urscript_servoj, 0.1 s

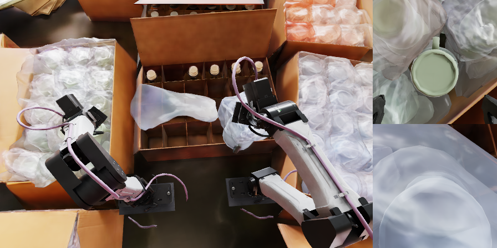R joints 14 62 53 -60 13 29, 235 -191 447, 39 -14 -91, -31 -95 2, 82. L joints 34 92 49 -20 -8 -14, 282 431 339, 29 36 -89, 77 -64 -1, 89. Camera -15 48 1099, 34 -2 -94, -7 -100 -1
servoj([0.2451, 1.0872, 0.9298, -1.0518, 0.2343, 0.5095]) # right
rq_move(20) # right
servoj([0.6011, 1.6119, 0.8584, -0.3555, -0.1315, -0.2396]) # left
rq_move(2) # left

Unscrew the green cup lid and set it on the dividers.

servoj([0.2458, 1.0859, 0.9390, -1.0556, 0.2324, 0.5123]) # right
rq_move(138) # right
servoj([0.6044, 1.6141, 0.8501, -0.3501, -0.1220, -0.2368]) # left
rq_move(0) # left
